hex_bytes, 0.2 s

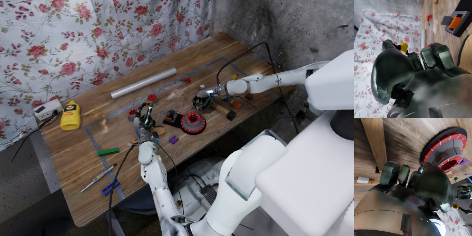R 114 964 758, -51 72 -48, 60 -11 -79, 0, tips 46 -151 236, 44 -158 234, 37 -138 147, 59 -137 142, 72 -143 123. L -137 813 670, 44 -32 84, -50 69 53, 69, tips -40 134 233, -40 218 231, -9 153 138, 12 156 132, 27 165 118. Camera 1002, 0 81 59, 100 0 0

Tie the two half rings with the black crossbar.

800800800800800800FFF80080080080080080080080080080080080080080080087174F86790463061AB94800800800800800800800800800800800800800800800
